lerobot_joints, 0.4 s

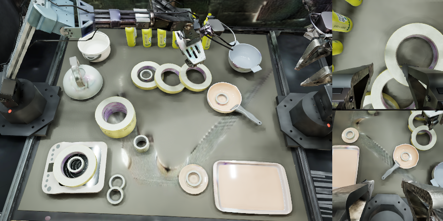R joints 2 -62 40 -2 82 1, -3 -323 267, -2 51 -86, 100 4 0, 42. L joints 16 39 -27 12 68 -12, 201 -63 74, 23 -14 -96, -88 -46 -14, 43. Camera -368 2 730, 48 0 -88, 4 -100 2
{"right_j1.pos": 2.4, "right_j2.pos": -61.7, "right_j3.pos": 39.8, "right_j4.pos": -1.6, "right_j5.pos": 82.2, "right_j6.pos": 1.4, "right_grip.pos": 77, "left_j1.pos": 15.5, "left_j2.pos": 39.0, "left_j3.pos": -27.3, "left_j4.pos": 12.2, "left_j5.pos": 67.7, "left_j6.pos": -12.1, "left_grip.pos": 78}

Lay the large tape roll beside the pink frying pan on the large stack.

{"right_j1.pos": 2.4, "right_j2.pos": -61.7, "right_j3.pos": 39.8, "right_j4.pos": -1.6, "right_j5.pos": 82.2, "right_j6.pos": 1.4, "right_grip.pos": 79, "left_j1.pos": 15.8, "left_j2.pos": 39.5, "left_j3.pos": -28.9, "left_j4.pos": 10.7, "left_j5.pos": 66.8, "left_j6.pos": -14.0, "left_grip.pos": 80}
